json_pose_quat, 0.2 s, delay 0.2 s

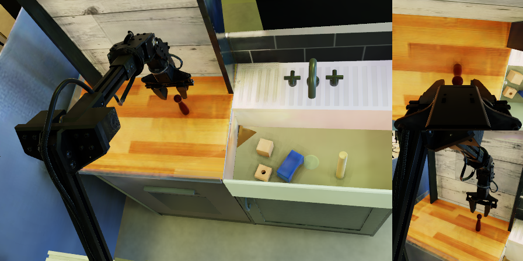R 394 41 182, 1 0 -100, 11 -99 0, 38. Camera 31 -258 828, 38 32 -87, 19 -95 -26
{"arm": {"position": [0.394, 0.041, 0.182], "rotation": [0.001, -0.999, -0.053, -0.003], "gripper": 0.038}}

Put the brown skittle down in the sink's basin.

{"arm": {"position": [0.393, 0.040, 0.157], "rotation": [0.001, -0.999, -0.053, -0.007], "gripper": 0.037}}
